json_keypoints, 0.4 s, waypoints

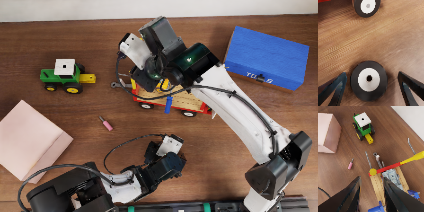R 368 74 270, 34 54 -77, 84 -54 0, 35. L 203 -21 19, 61 -39 -69, -53 -85 1, 81. Camera 23 28 898, 36 -2 -93, -4 -100 0
{"right": {"points": [326.3, 9.4, 362.6, 344.4, 88.8, 270.3, 390.7, 59.1, 270.2]}, "left": {"points": [130.4, 25.5, 102.4, 176.3, -63.8, 19.6, 229.8, 21.3, 18.6]}}

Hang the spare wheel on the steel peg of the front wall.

{"right": {"points": [325.8, 9.4, 362.4, 344.2, 89.2, 270.4, 390.8, 58.7, 270.1]}, "left": {"points": [133.8, 27.0, 101.9, 180.2, -62.1, 19.0, 233.5, 23.8, 18.2]}}
